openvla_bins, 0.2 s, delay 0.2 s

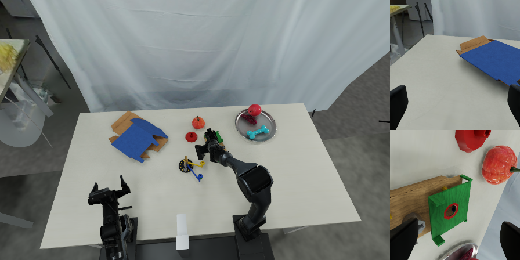R 88 59 1102, 0 -18 98, -24 -95 -18, 81. L -376 229 898, -33 -62 71, 94 -25 22, 100. Camera 1054, 3 -56 -83

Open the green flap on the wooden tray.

131 125 146 128 129 129 204 128 128 128 128 128 128 255
